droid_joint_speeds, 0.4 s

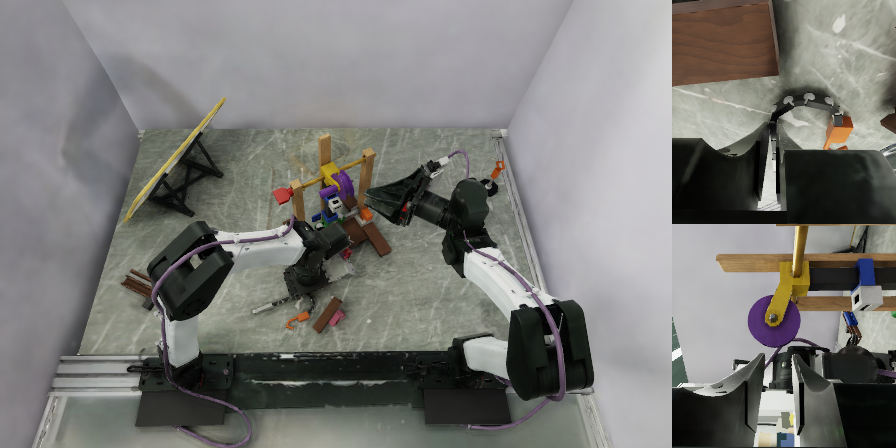R joints 10 71 35 35 -49 90, 293 -98 283, 51 86 0, 0 0 -100, 26. L joints -54 109 68 -49 0 14, 185 72 15, 0 0 -100, -92 -39 0, 8. Camera -180 -11 963, 51 -2 -86, -1 -100 1

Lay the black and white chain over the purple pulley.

[0.00, 0.00, 0.00, 0.00, 0.00, 0.00, 0.70, -0.02, -0.21, 0.11, -0.32, 0.00, -0.02, 1.00]
